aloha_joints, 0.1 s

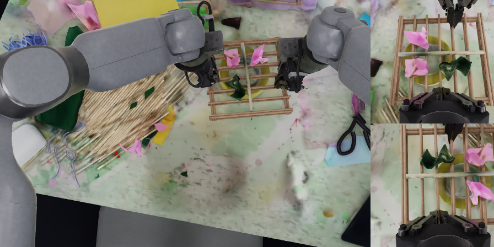R joints 39 56 -112 72 46 -8 -49, 534 -217 90, -4 17 -99, 99 16 -1, 5. L joints -31 -86 104 -62 -78 26 29, 541 -74 93, 5 -34 -94, -99 -14 0, 5. Camera 160 -17 1225, 23 1 -97, 6 -100 0
[-0.536, -1.495, 1.809, -1.090, -1.359, 0.461, 0.499, 0.06, 0.673, 0.981, -1.955, 1.263, 0.810, -0.136, -0.853, 0.06]

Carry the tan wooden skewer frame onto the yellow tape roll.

[-0.493, -1.572, 1.855, -0.886, -1.278, 0.363, 0.672, 0.00, 0.650, 0.985, -1.932, 1.230, 0.869, -0.200, -0.830, 0.00]
